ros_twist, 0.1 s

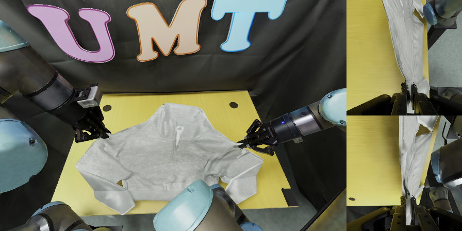R 279 -280 378, 2 68 -74, -100 2 0, 9. L 281 174 472, 1 -28 -96, -100 -1 -1, 9. Camera 15 -21 901, 61 -3 -79, -4 -100 1

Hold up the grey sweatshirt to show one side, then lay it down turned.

right_twist: {linear: {x: -0.112, y: 0.014, z: 0.189}, angular: {x: 0.00, y: 0.00, z: 0.00}}
right_gripper: {position: 0.000}
left_twist: {linear: {x: -0.113, y: 0.014, z: 0.186}, angular: {x: 0.00, y: 0.00, z: 0.00}}
left_gripper: {position: 0.000}
